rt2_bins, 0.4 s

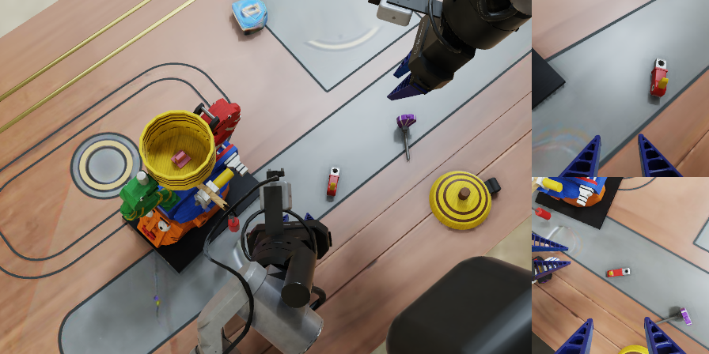R 396 -257 275, 25 43 -87, 53 -81 -24, 41. L 375 -69 71, 43 -55 -72, -61 -76 22, 32. Camera 142 183 1201, 26 -21 -94, -63 -78 0

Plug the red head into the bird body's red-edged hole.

0 128 128 128 128 128 128 156 127 106 119 142 114 108 179
